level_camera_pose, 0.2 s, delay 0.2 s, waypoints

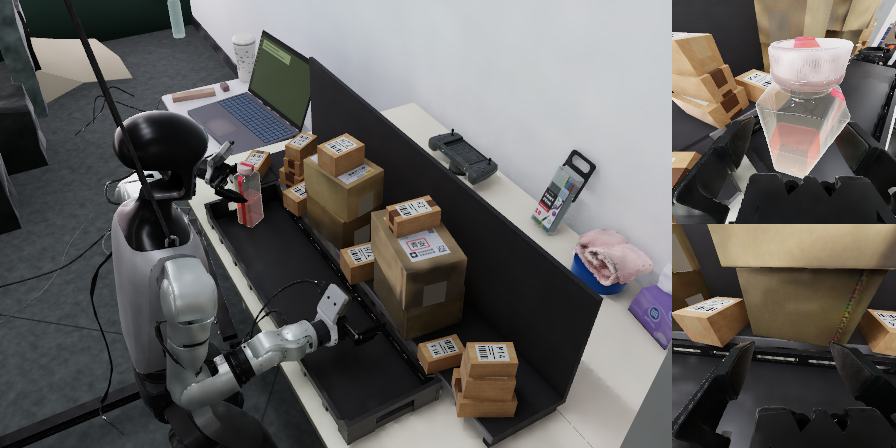R 51 919 845, 81 13 58, 58 2 -82, 82. L -213 897 1220, 91 27 -30, -31 -1 -95, 82. Camera 994, -1 64 77, 100 1 0
R513730461581513558558502418082 L447724555591527470469499405082

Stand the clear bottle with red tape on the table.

L447725554591527469468499405082
